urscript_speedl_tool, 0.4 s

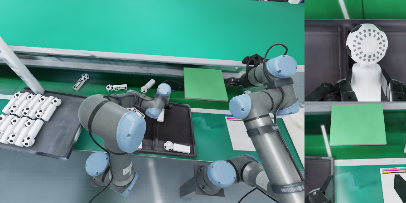R 438 621 534, 3 88 48, 100 1 -8, 87. L 86 979 609, 3 98 20, 99 0 -13, 42. Camera 1039, 2 82 57, 100 -2 0

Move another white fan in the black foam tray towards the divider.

speedl(in_tool([0.000, 0.000, 0.000, 0.00, 0.00, 0.00]), a=5) # right
rq_move(1) # right
speedl(in_tool([0.000, -0.004, 0.010, 0.00, 0.00, 0.00]), a=5) # left
rq_move(249) # left
